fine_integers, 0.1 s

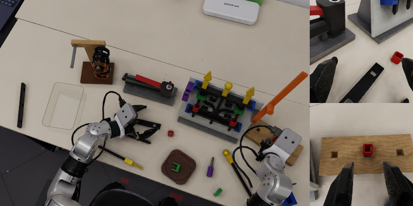R 372 -308 68, 67 -23 -71, -32 -95 0, 36. L 334 74 49, 64 -69 -34, -69 -71 14, 82. Camera 75 -34 922, 34 12 -93, 32 -95 0
37194,-30814,6806,27528,-4577,11380,3605,33357,7379,4908,20800,-7347,13742,8180

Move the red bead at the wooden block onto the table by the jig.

37162,-30846,6626,27578,-4568,11316,3712,33348,7368,4918,20792,-7342,13736,8180
